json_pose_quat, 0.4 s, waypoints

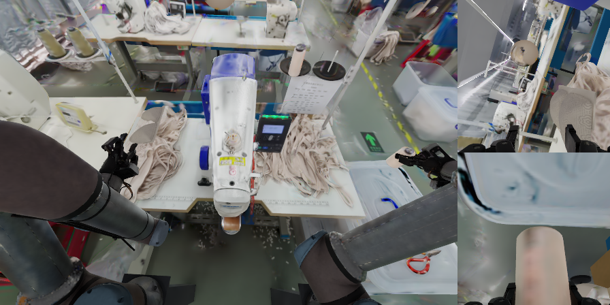R 584 -769 50, 79 10 -61, -12 99 1, 55. L 492 412 223, 99 7 -11, -8 -27 -96, 50. Camera 79 0 745, 58 4 -81, 5 -100 -2
{"right": {"position": [0.584, -0.769, 0.050], "rotation": [0.442, -0.054, 0.895, 0.030], "gripper": 0.055}, "left": {"position": [0.492, 0.412, 0.223], "rotation": [0.425, -0.607, 0.430, -0.515], "gripper": 0.050}}

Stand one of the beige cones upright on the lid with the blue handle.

{"right": {"position": [0.523, -0.805, -0.034], "rotation": [0.462, -0.044, 0.886, 0.027], "gripper": 0.015}, "left": {"rotation": [0.426, -0.607, 0.430, -0.515]}}
